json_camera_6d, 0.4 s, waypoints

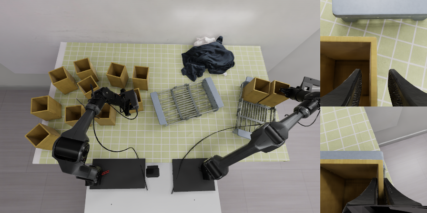R 687 -84 930, 16 -27 95, 95 31 -7, 6. L -137 -9 917, 50 18 85, 26 90 -35, 29. Camera 982, 4 -35 -94
{"right": {"position": [0.687, -0.084, 0.930], "rotation": [0.272, -0.912, -0.307, 0.950, 0.306, -0.068], "gripper": 0.006}, "left": {"position": [-0.137, -0.009, 0.917], "rotation": [0.828, -0.391, -0.401, 0.258, 0.902, -0.346], "gripper": 0.029}}

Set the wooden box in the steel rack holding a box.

{"right": {"position": [0.688, -0.080, 0.951], "rotation": [0.269, -0.912, -0.310, 0.951, 0.303, -0.065], "gripper": 0.000}, "left": {"position": [-0.135, -0.011, 0.918], "rotation": [0.829, -0.382, -0.408, 0.257, 0.909, -0.328], "gripper": 0.030}}
